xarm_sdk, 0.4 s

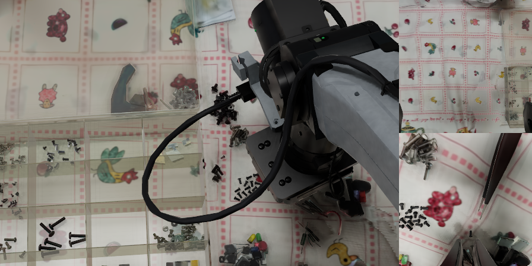R 259 -159 27, -1 0 -100, 42 -91 0, 11. L 276 278 294, 45 1 -89, 0 -100 -2, 98. Camera 15 -52 825, 34 -1 -94, -4 -100 0
right.set_servo_cartesian([259.2, -159.2, 26.9, -179.8, 0.8, 24.6])
right.set_gripper_position(97)
left.set_servo_cartesian([275.9, 277.9, 294.5, -179.0, -26.5, -0.4])
left.set_gripper_position(850)

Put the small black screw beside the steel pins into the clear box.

right.set_servo_cartesian([259.4, -161.7, 18.0, -179.8, 0.8, 24.5])
right.set_gripper_position(93)
left.set_servo_cartesian([275.9, 277.9, 294.6, -179.0, -26.6, -0.4])
